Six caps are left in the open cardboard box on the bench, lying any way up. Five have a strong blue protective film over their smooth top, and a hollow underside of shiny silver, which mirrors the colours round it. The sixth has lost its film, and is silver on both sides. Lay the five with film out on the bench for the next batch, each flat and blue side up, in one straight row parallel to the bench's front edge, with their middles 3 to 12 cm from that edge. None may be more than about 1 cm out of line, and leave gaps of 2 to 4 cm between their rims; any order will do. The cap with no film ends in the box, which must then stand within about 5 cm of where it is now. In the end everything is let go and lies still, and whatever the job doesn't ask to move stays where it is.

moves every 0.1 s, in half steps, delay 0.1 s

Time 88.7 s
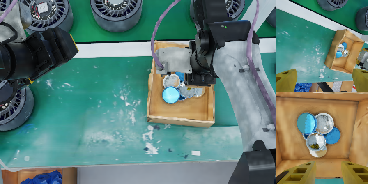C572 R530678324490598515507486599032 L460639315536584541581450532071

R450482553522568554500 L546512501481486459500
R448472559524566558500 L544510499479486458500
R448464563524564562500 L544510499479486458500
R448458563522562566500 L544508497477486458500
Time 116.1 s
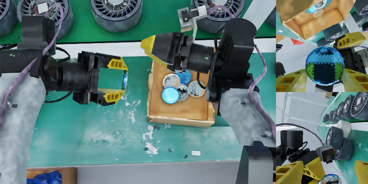C572 R501653329404509528517595528066 L491656310582555514514456589044

R521546572573510431500 L481562449517516551490
R524550560569502424500 L475562452519516551490
R527556546563494420500 L467560458521518551490
R528562534558490418500 L464556462523518552490
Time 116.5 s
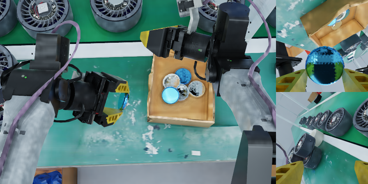C572 R504661340412527539545573552066 L490664301569571511532456584044

R529560518553478419500 L460554463523520552490
R532554506549468419500 L460554463521520551490
R534546494543458423500 L454552469521520551490
R537542484537450424500 L452550471521520551490
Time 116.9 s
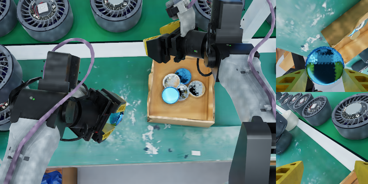C572 R508670343423550539560539569066 L487672293553584512549458576044

R536542474531444426500 L446546474523520552490
R536542466529440426500 L443542476522520554490
R537536458525434431500 L441540480522522554490
R539528454520430435500 L441538482522522554490
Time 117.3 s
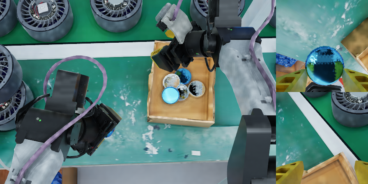C572 R513677340435570530549508587066 L481679288535592516565464567044

R541516451514424443500 L439536484522520554490
R542508443509420451500 L437532486522520554490
R540500435503416456500 L434528492522520554490
R541498429499412460500 L432524495522520554490
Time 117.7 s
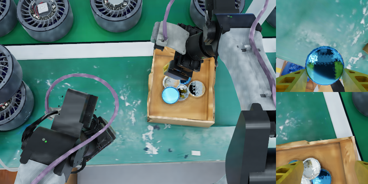C572 R518679334449585516517492598066 L474685283516596522578474557044

R541494425495412462500 L432522497522520554490
R539494424492412463500 L432518497522518554490
R535494430492422467500 L438514500519516549490
R534492438492432471500 L444510502517514545490
